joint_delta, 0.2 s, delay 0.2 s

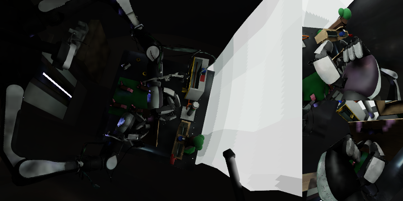R joints -39 -57 72 -60 61 -78, 462 -118 115, 62 26 -74, 16 -96 -21, 18, tips 20 93 72, 20 50 76, 16 74 8, 35 72 0, 52 73 -14. L joints 0 -80 82 111 -33 29, 565 -48 248, 56 -15 -81, -7 -99 14, 29, tips 33 -96 68, 30 -40 70, 21 -72 11, 36 -69 -3, 50 -67 -14. Camera 531 -268 1162, -7 25 -97, 97 26 0

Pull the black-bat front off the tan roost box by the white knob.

R538499526427514641482t500501500i500499500 L573607388378562664508i500499500
